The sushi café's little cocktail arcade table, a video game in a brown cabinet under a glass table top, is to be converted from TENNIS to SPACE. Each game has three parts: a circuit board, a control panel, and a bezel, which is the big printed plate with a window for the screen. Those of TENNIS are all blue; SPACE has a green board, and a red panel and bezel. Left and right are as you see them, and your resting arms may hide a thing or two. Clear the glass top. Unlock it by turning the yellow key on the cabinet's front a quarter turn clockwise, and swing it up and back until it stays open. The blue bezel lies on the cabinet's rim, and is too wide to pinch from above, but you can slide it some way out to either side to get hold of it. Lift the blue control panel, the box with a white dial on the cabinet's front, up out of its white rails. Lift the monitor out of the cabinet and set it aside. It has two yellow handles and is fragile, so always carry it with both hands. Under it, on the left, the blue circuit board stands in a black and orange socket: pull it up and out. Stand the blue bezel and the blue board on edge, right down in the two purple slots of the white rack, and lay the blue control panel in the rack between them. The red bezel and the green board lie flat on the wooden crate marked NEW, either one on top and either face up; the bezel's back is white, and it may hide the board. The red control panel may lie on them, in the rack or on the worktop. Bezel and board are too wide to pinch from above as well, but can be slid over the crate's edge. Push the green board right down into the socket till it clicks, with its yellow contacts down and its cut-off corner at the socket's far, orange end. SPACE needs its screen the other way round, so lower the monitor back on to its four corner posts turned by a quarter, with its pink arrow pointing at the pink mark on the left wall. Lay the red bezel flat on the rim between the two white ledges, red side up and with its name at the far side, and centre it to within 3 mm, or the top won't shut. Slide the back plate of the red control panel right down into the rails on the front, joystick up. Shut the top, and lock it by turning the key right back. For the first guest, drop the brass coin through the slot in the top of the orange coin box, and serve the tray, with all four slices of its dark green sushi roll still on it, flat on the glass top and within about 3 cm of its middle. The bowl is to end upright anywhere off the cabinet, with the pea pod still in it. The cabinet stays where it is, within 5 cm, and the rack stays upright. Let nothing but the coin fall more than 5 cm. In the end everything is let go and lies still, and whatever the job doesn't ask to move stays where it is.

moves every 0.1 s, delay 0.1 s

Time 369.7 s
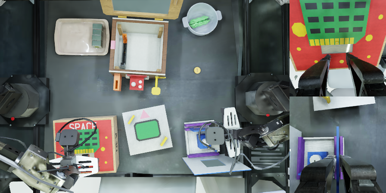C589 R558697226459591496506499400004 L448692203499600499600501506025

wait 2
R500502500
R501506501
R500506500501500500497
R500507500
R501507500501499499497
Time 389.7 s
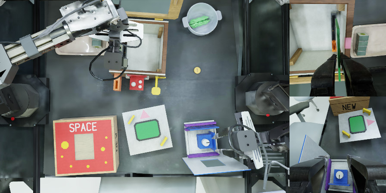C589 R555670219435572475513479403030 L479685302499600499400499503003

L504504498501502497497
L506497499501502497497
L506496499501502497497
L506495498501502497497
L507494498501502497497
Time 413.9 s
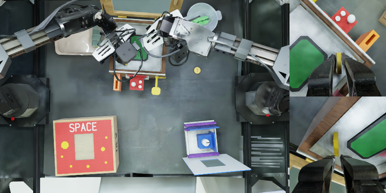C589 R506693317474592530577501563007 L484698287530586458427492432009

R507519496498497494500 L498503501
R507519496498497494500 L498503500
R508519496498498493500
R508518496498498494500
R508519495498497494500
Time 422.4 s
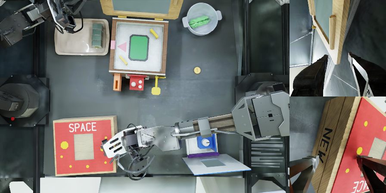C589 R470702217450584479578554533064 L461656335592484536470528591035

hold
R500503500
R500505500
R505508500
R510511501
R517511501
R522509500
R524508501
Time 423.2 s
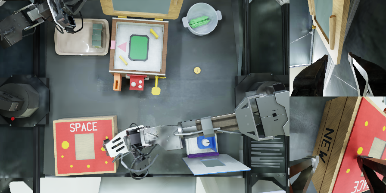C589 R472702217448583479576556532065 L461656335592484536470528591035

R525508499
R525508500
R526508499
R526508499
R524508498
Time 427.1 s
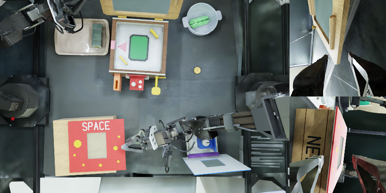C589 R481695215407517467514599509045 L461656335592484536470528591035

R502513505491498512494
R500513505493498509492
R498511503494498506494
R494509503497500503493
R492509502
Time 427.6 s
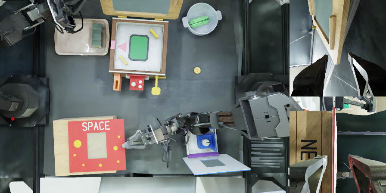C589 R480697214407499462499600499033 L461656335592484536470528591035

R491510501500501499494
R491509500500500498495
R494510501
R497509502
R500510503
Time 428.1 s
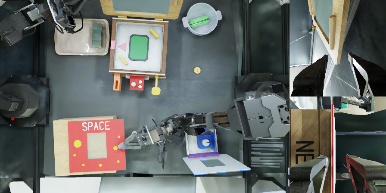C589 R477696214407498462498600499027 L461656335592484536470528591035

R500509504
R500510504
R501510504
R501507503
R500503504
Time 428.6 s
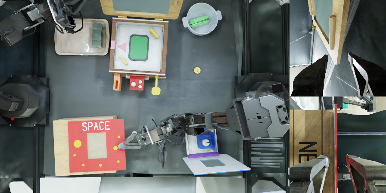C589 R477698214407499462499600499027 L461656335592484536470528591035

R500503503
R501503501
hold
hold
hold
R500500500500501500474
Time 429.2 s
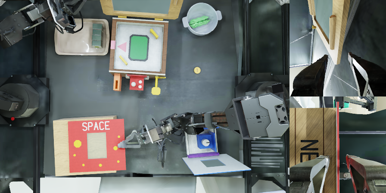C589 R477699214407500463500600499027 L461656335592484536470528591035

R500500500500501500474
R501500499500500500487
R501502499
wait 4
R502490500
R503477502
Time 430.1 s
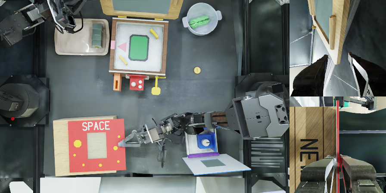C589 R477698215407500463500600499004 L461656335592484536470528591035

R514470509500497500497
R522465516499495502497
R536469532499493502497
R548474542500492502497
R553478551500493503497
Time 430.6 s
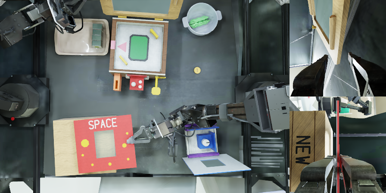C589 R490689223411502455502600499004 L461656335592484536470528591035

R554481554500494502497
R545483561500497502497
R536485567500500501497
R528486572500503501497
R524487574500505501497
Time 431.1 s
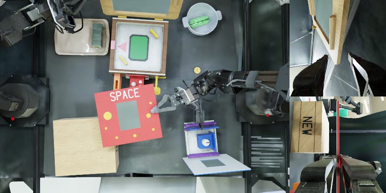C589 R507683248412500452501600499004 L461656335592484536470528591035

R523492574500507501497
R523494574500508501497
R522496576501509501497
R522501576501510501497
R520508566500510501497
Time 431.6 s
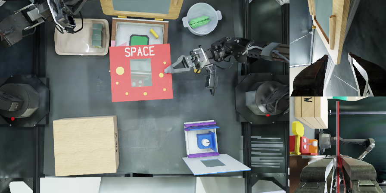C589 R519681284406500465500600500004 L461656335592484536470528591035

R519513555500509501497
R512518537500506501497
R507521523500503501497
R503514512
R501506506
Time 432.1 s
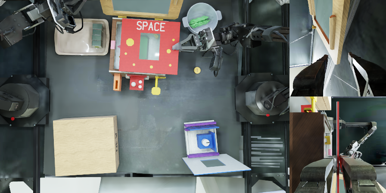C589 R524689299404500473500600498004 L461656335592484536470528591035

R500500505
R499500504
R499499505
R499499505
R500499503
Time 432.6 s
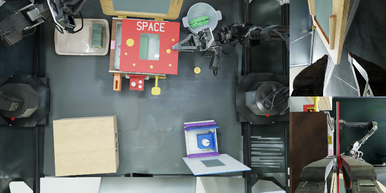C589 R524689299404500473500600499004 L461656335592484536470528591035

R500500503
R500499502
hold
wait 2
R500503500
R500506500
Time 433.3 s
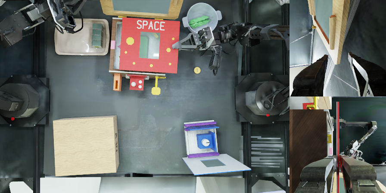C589 R524689300404499473500600499004 L461656335592484536470528591035

R500509500
R500509500
R500509500
R500509500
R500506500500500500525
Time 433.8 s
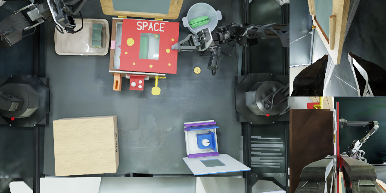C589 R524693300404499473500600499004 L461656335592484536470528591035

R500503500500500500525
R500501499500500500518
hold
R500501498
R500501498
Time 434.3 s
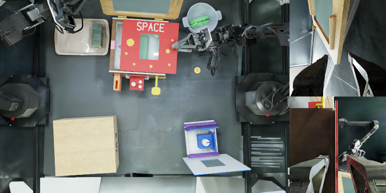C589 R524694300404499474499600499028 L461656335592484536470528591035

hold
R500502498
hold
R513501502498502497500
R525500505496503496500
R531498509491510491500
R530496508487515487500
R523498511486522483500
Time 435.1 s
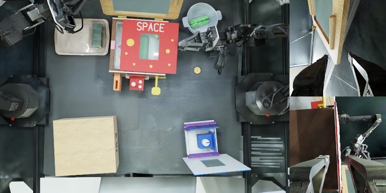C589 R533694303402506483508599489028 L461656335592484536470528591035

R518501515485528481500
R514505521487530482506
R511507522489530483506
R509509521490527485505
R508509519490526486500
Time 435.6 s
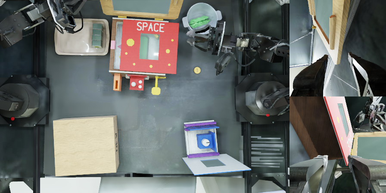C589 R540694311406530519522591466034 L461656335592484536470528591035

R507509517490524487500
R506511514489523488500
R504510511488522489500
R502508510487521489500
R499504507486520490505
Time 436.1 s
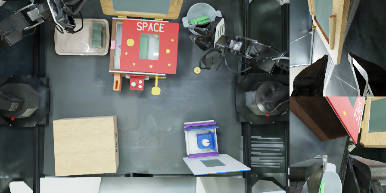C589 R544700317429555544523577441035 L461656335592484536470528591035

R499503504485520491505
R498502499484519491500
R498501496482519491500
R496499491481518491500
R496497488480517492500
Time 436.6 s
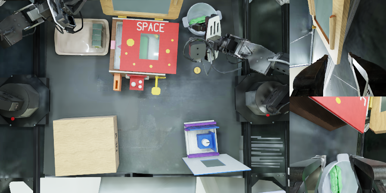C589 R545702316453576545512556418039 L461656335592484536470528591035

R494497483479516491500
R493496480478515491500
R491494476476513490500
R490492473475512490500
R483487467474509490500
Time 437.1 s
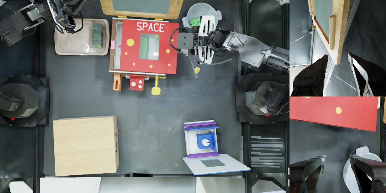C589 R543701306475594523497523403039 L461656335592484536470528591035

R476484463473507490500
R480486474482503494500
R488491488492500498500
R494494498
R495495501
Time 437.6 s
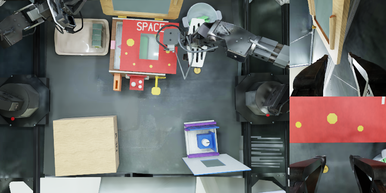C589 R538698297485599501492500400039 L461656335592484536470528591035

R496496501
R496496501
R497496501
R498498500
hold
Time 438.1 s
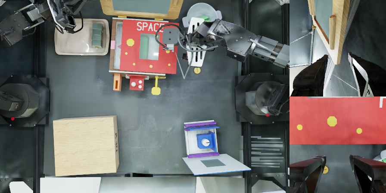C589 R538697297484599501492500400039 L461656335592484536470528591035

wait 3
R493500500
R488500501
R484500501
R483500500
R484500501
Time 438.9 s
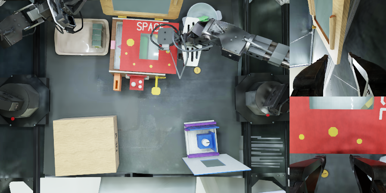C589 R532697297484599501493500400039 L461656335592484536470528591035

R484500501
R489500501
R491500501
R492501501
R492500501
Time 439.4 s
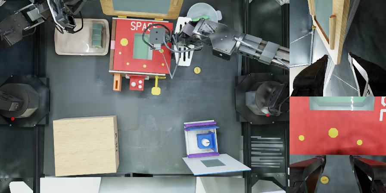C589 R528697298484599501493500400039 L461656335592484536470528591035

R492500501
R492499501
R495499501
R494499501
R494499500
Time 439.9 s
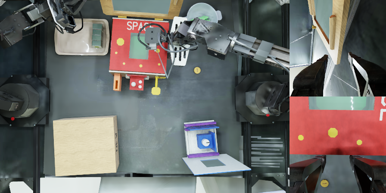C589 R524697298484599501493500400039 L461656335592484536470528591035

R496499500
R498499500
R497499500
R498499500
R498499500
R498499500
R498499500
R498499500
R498499500
R498499500
R498499500
R498500500
R507496499
R517493498501500500500
R526495494503494497500
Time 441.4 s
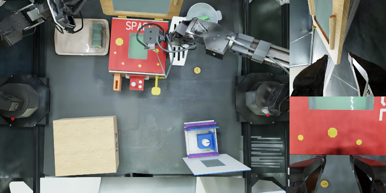C589 R524697298484599501493500400039 L461656335592484536470528591035

R532500492506489492500
R524502494504491493500
R513501495502495496500
R508500498
R506499499
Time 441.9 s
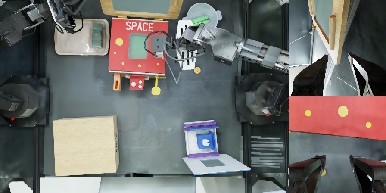C589 R531696296490599504503505400039 L461656335592484536470528591035

R506500499
R505499499
R503500499
R502500500
hold
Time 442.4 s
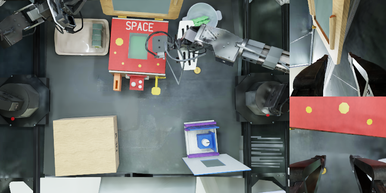C589 R533696296491599505503505400039 L461656335592484536470528591035

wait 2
R510506494504488494500
R519512487509476488500
R524516481511468483500
R525517480511466481500
R528518483510467479500
